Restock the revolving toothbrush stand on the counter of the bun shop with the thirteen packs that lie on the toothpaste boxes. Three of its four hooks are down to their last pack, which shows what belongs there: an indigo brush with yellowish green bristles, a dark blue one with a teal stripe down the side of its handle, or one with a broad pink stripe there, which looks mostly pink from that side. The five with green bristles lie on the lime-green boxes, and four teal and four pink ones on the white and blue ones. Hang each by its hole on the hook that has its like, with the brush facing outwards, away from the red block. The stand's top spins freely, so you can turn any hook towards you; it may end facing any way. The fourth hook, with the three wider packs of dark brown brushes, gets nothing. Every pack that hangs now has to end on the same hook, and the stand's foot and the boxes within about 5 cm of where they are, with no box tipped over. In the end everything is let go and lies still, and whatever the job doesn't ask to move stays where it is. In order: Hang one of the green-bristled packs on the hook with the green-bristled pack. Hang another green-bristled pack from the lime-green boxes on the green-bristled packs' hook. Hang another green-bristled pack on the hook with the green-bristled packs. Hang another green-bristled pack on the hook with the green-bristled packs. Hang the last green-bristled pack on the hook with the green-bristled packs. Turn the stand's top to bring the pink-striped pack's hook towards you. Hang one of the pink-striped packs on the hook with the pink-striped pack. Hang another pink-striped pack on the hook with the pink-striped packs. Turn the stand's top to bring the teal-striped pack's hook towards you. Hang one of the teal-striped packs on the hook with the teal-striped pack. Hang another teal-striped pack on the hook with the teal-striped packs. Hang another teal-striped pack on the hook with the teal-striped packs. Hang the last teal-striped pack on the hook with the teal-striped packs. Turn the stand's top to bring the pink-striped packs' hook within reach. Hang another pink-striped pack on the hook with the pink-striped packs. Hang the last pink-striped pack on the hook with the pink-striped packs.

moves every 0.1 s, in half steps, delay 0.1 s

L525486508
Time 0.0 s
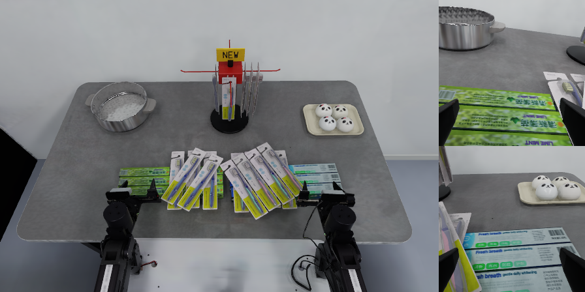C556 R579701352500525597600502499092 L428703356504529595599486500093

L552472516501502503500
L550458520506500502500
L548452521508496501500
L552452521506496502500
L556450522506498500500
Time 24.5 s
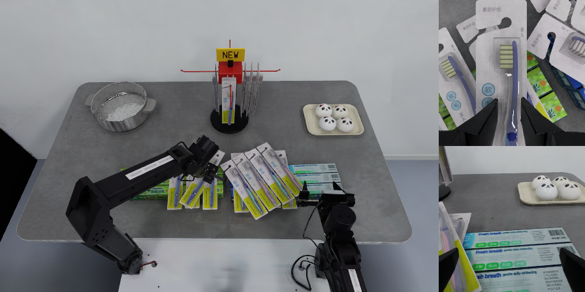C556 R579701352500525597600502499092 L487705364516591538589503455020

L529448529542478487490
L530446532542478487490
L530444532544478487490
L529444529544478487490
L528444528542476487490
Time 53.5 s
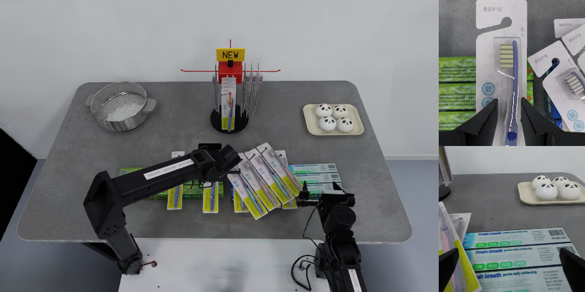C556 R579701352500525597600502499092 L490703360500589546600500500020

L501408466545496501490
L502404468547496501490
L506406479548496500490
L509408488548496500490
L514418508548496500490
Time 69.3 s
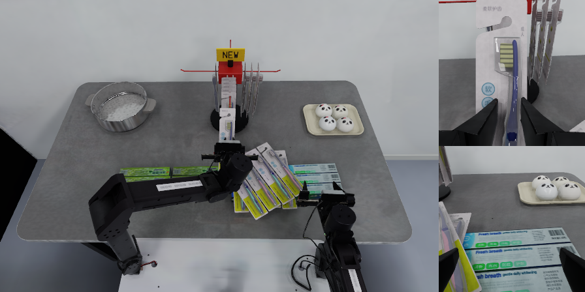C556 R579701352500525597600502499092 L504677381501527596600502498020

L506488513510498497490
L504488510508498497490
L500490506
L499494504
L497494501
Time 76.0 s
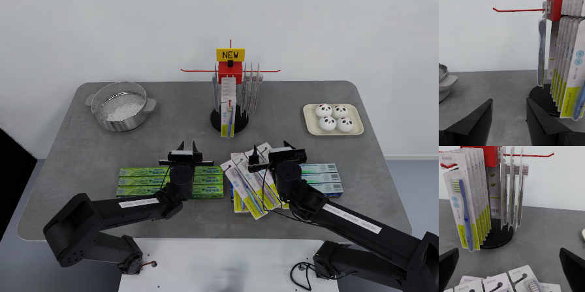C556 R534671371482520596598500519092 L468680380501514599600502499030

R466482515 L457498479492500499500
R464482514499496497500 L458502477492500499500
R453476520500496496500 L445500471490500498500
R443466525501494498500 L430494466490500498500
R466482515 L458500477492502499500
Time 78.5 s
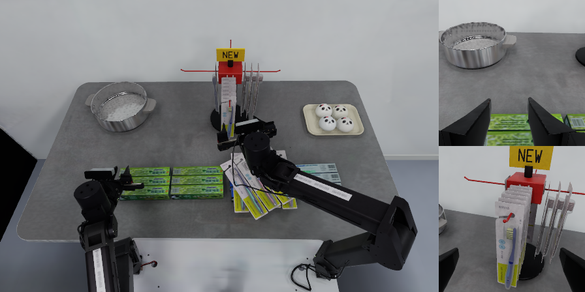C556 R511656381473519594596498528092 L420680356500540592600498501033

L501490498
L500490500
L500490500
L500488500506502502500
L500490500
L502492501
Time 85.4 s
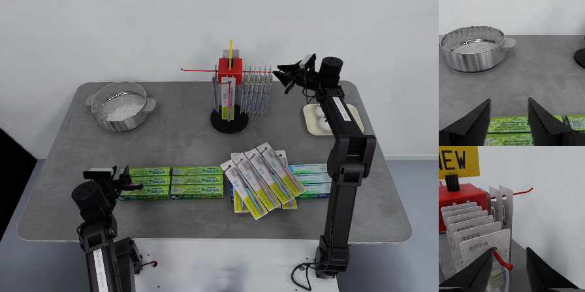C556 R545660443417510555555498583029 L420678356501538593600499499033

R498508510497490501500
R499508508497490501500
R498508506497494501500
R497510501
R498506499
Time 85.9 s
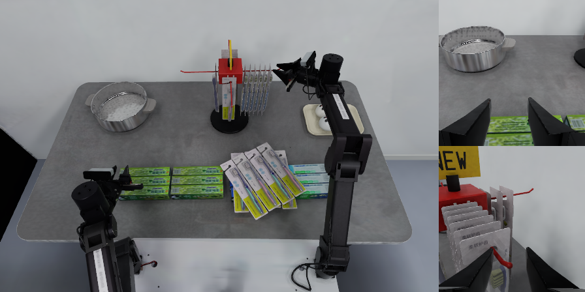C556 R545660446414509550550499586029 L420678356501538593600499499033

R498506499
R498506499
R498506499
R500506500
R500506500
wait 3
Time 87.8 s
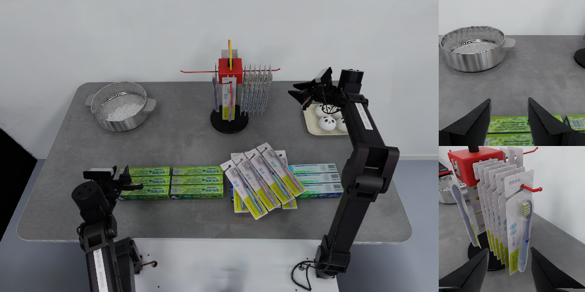C556 R558667424421530553558507582037 L420678356501538593600499499033

R494524450482510480500
R493524448483510478500
R496532440481514477500
R495526448484512481500
R495522448485512479500
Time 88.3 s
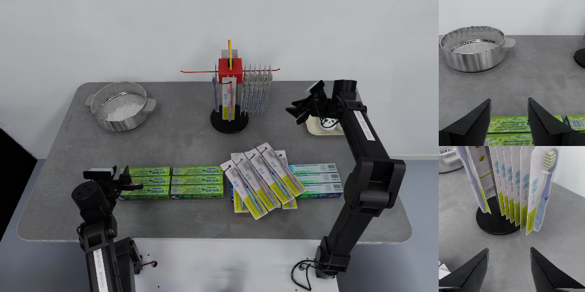C556 R556675410432551553566510575037 L420678356501538593600499499033

R496530440481512477500
R495522447482510480500
R497524447482512480496
R496530440481514477500
R495524448483512483500
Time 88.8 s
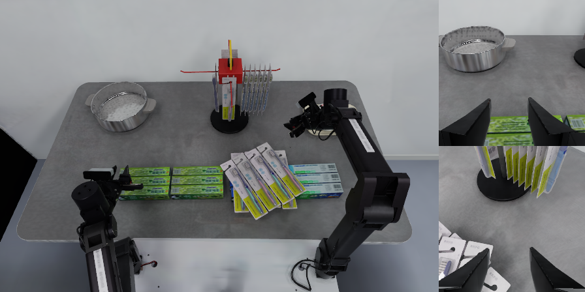C556 R555683398447569548573509568035 L420678356501538593600499499033

R497522447481514482500
R498528441480516479500
R495522447484512481500
R497522447484512481500
R499524448482514480500
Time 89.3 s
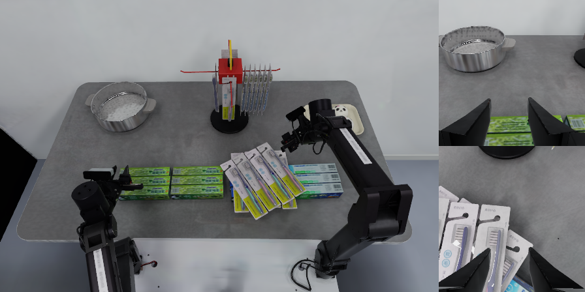C556 R553691384463584540579507560034 L420678356501538593600499499033

R499522448483514483500
R502510468491510490500
R501510481494508493495
R499514487497506492495
R498518484495506491500
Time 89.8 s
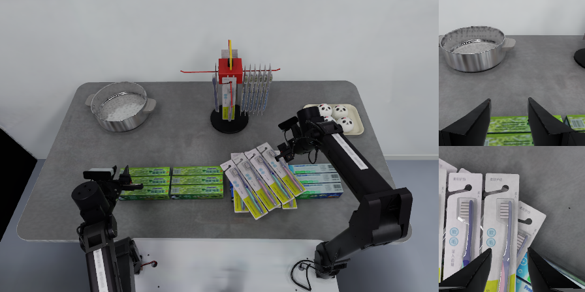C556 R552696376474591532584504555031 L420678356501538593600499499033

R498514488496506494500
R499510491498506495500
R499508491498504495500
R499508493
R499510493499504497500
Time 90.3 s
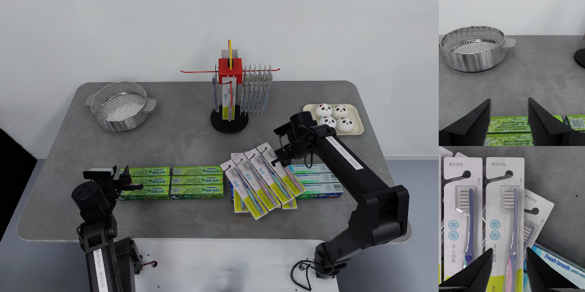C556 R551700373479593529585503553029 L420678356501538593600499499033

R499508493499504497500
hold
R501496503
R501494503
R501494503
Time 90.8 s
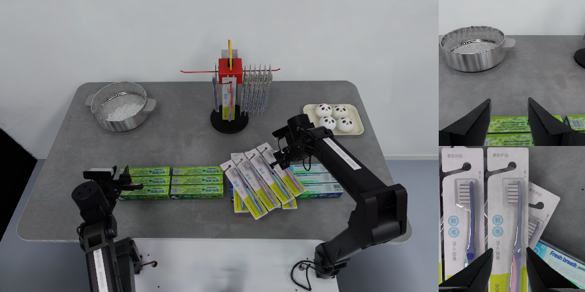C556 R551702372481594527586503552029 L420678356501538593600499499033

R501494503
R501494503
R501494503
R499494502
hold
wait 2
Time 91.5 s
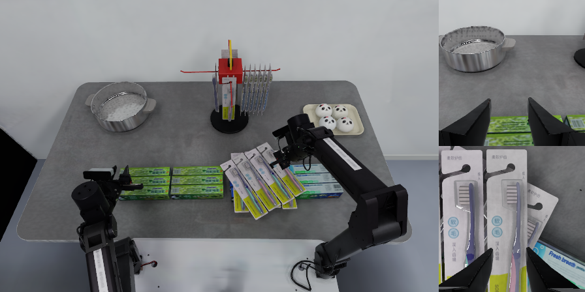C556 R551702372481594528586502551029 L420678356501538593600499499033

hold
R500516506
R499530513499496502500
R499536514
R500526511
R497520507
R496520505
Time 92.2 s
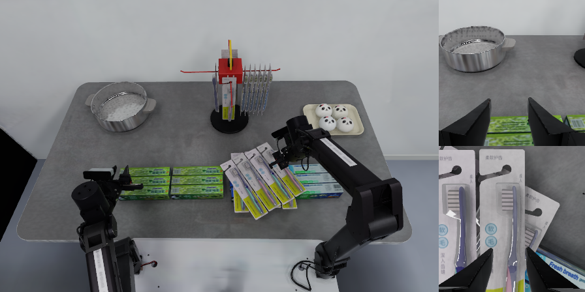C556 R551707375480594529586502551029 L420678356501538593600499499033

R497522503
R497520503
R495518502
R495518502
R496516500
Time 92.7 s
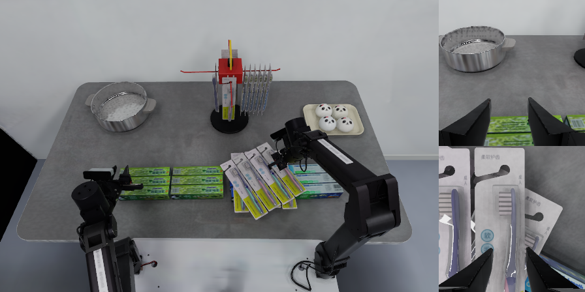C556 R551710376480594529586502552029 L420678356501538593600499499033

R498512499
R498506499
R496506499497496501470
R497506497497496501470
R499504497497498501480
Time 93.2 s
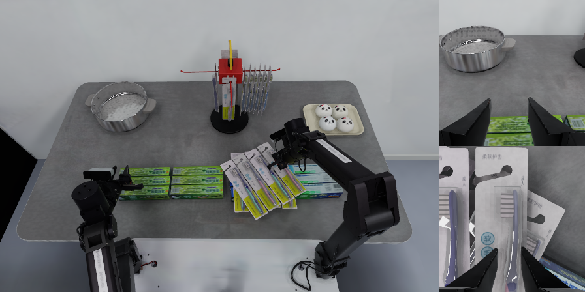C556 R550711376480594529585502552020 L420678356501538593600499499033

R499504497499498502480
R499504497499500502480
hold
hold
hold
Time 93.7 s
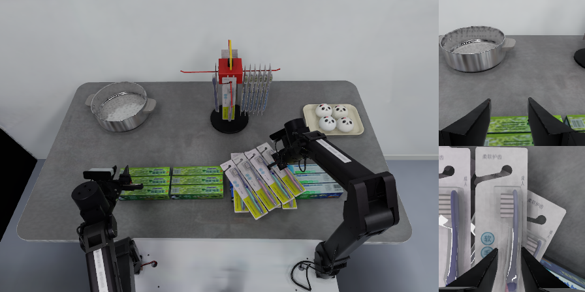C556 R550712376479594528585503552020 L420678356501538593600499499033

hold
R496462499505500498490
R492424499510502496490
R484400502525506491490
R481402503534510485490
R480408503538514485490
R480406507541516488490
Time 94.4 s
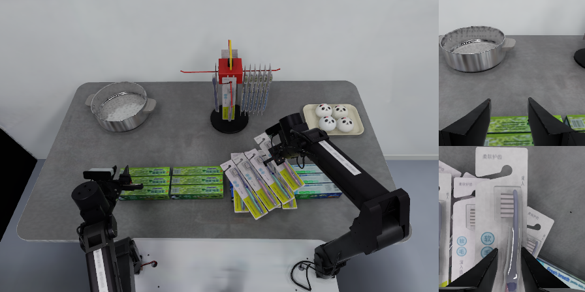C556 R545695375484589542585491552020 L420678356501538593600499499033

R475402509543516494490
R468400511545518496490
R461402510544520503490
R460406510545520507490
R458414509545520511490
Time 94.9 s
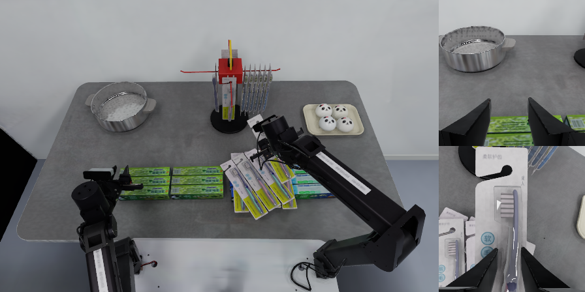C556 R536675375492572569588473538020 L420678356501538593600499499033

R456420508544520513490
R454434507544522520490
R452444507542522523490
R448466505539520526490
R447478505538520528490
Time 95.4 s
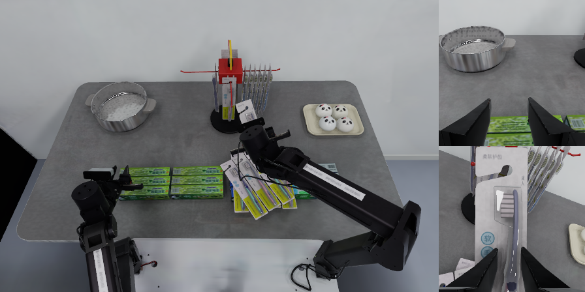C556 R523663376494548588594474520020 L420678356501538593600499499033

R447502505536520529490
R454514503531518530490
R466512504525514525490
R480506512520512521490
R489504517515510517490
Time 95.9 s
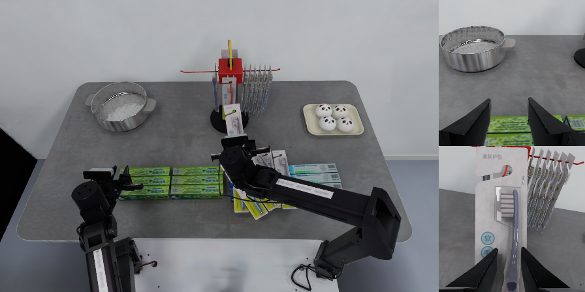C556 R511668376496528596599487508020 L420678356501538593600499499033

R491508516510508513490
R495504513509508510490
R500502511508508507490
R500500511506508507490
R500500511506506507490
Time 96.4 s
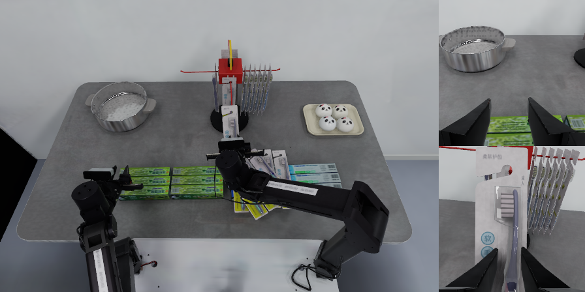C556 R507672378496523597600493506020 L420678356501538593600499499033

R501500509506506507490
R501500509506506507490
R501500507505506504490
R504496506505506504490
R507490505505506504490
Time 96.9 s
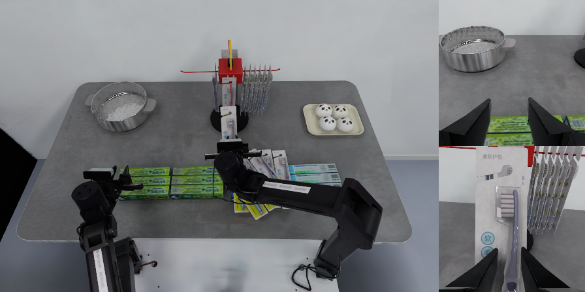C556 R506675380496521598600495505020 L420678356501538593600499499033

R507490503503506503490
R507492503504506501490
R507492503502506501490
R506492502
R504496501
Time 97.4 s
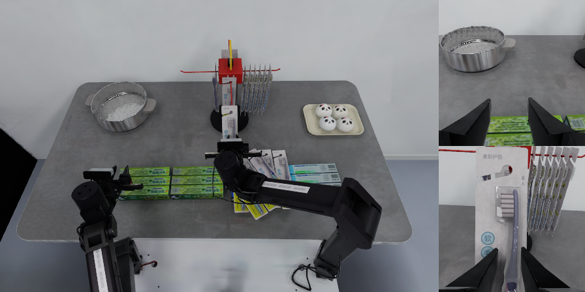C556 R507674380498520598600496503020 L420678356501538593600499499033

hold
hold
hold
R503502514
R503504529
R499506534
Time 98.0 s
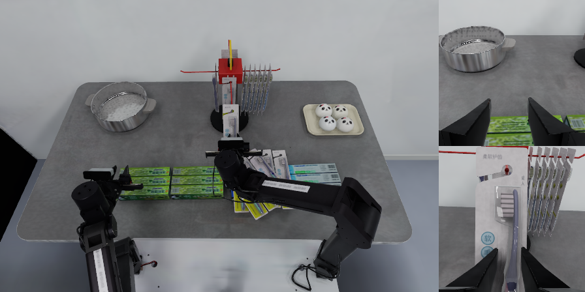C556 R508674382499520598600497501020 L420678356501538593600499499033

R493508527
R491510529
R493514534
R493510549
R493502562
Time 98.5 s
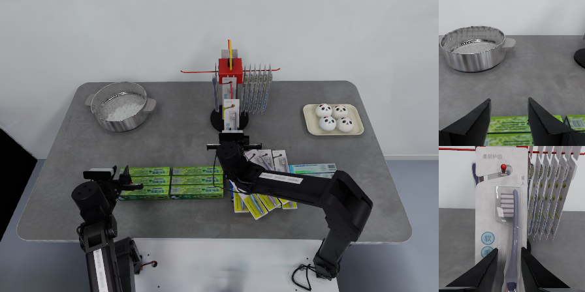C556 R508677390500520598600497501020 L420678356501538593600499499033

R492500568
R492502568
R492508557513494499490
R492512548526494500490
R491510544532496500490
